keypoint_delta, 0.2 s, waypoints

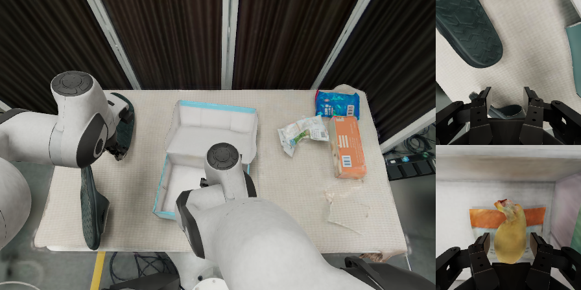R 7 853 195, 1 100 -1, 99 -1 -15, 56. L -322 718 283, -16 99 -3, 87 13 -48, 44. Camera 903, -1 92 39, 100 1 0

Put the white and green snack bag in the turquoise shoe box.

R500490500503500500494500502 L500500500504501498496500502
